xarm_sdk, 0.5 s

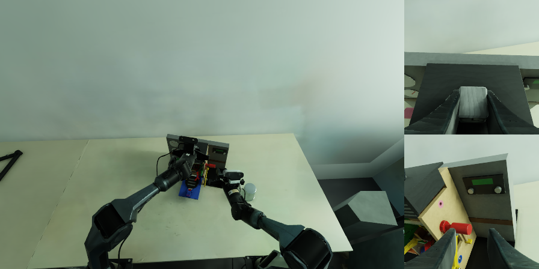R 361 -155 195, 93 20 -30, 12 -95 -28, 32. L 452 -26 249, 81 -19 -56, -23 -97 0, 26. Camera -54 -41 936, 66 -3 -75, -3 -100 1
right.set_servo_cartesian([361.1, -155.1, 194.9, -136.8, -65.7, -33.6])
right.set_gripper_position(275)
left.set_servo_cartesian([452.2, -25.6, 249.5, 179.9, -56.3, -13.0])
left.set_gripper_position(220)

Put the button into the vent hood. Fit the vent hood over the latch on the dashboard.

right.set_servo_cartesian([361.1, -155.2, 194.9, -136.7, -65.7, -33.7])
right.set_gripper_position(281)
left.set_servo_cartesian([452.4, -26.5, 239.0, 179.7, -55.7, -12.9])
left.set_gripper_position(0)
